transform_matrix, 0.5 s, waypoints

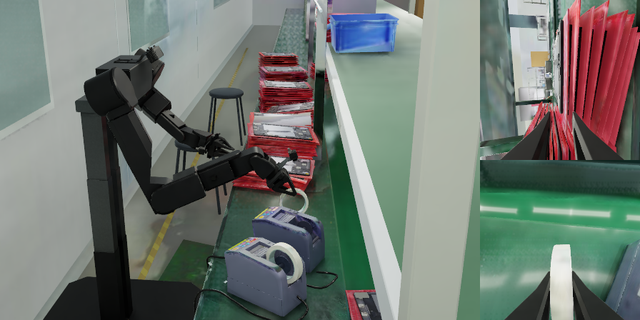R 563 -120 148, 72 8 -69, 10 -99 0, 21. L 309 350 114, 92 -34 -19, -19 4 -98, 23. Camera 544 -1771 857, -9 94 -34, 100 9 0
right matrix: 0.682 0.101 0.724 0.563 0.068 -0.995 0.075 -0.120 0.728 -0.002 -0.686 0.148; gripper: 0.021
left matrix: -0.343 -0.191 0.920 0.309 -0.939 0.037 -0.343 0.350 0.031 -0.981 -0.192 0.114; gripper: 0.023

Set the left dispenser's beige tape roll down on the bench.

right matrix: 0.699 0.104 0.707 0.557 0.069 -0.995 0.078 -0.120 0.711 -0.006 -0.703 0.115; gripper: 0.014
left matrix: -0.347 -0.189 0.919 0.309 -0.937 0.036 -0.346 0.350 0.032 -0.981 -0.190 0.114; gripper: 0.024
